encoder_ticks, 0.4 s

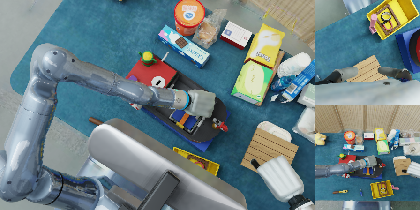R joints 56 -38 -21 -85 -122 73 22, 343 -277 240, -16 6 -99, 36 93 0, 37, tips -15 99 120, -28 132 136, -31 81 85, -49 78 81, -63 79 64. L joints -90 -72 -15 -91 172 -10 -89, 402 6 142, -29 12 -95, 42 -88 -24, 13, tips 14 102 111, 35 118 133, 29 80 71, 47 78 67, 63 84 55. Camera 216 14 1083, 14 10 -99, 58 -82 0
2682,1612,1809,1076,662,2883,2300,37,-15,99,120,-28,132,136,-31,81,85,-49,78,81,-63,79,64,1023,1231,1879,1010,4009,1929,1033,13,14,102,111,35,118,133,29,80,71,47,78,67,63,84,55

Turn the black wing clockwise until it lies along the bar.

2682,1612,1809,1076,662,2883,2300,42,-15,100,119,-28,132,136,-31,81,85,-49,78,81,-63,79,64,1050,1218,1855,1105,4066,2106,1085,0,14,101,112,35,118,133,29,80,71,47,78,67,63,84,55
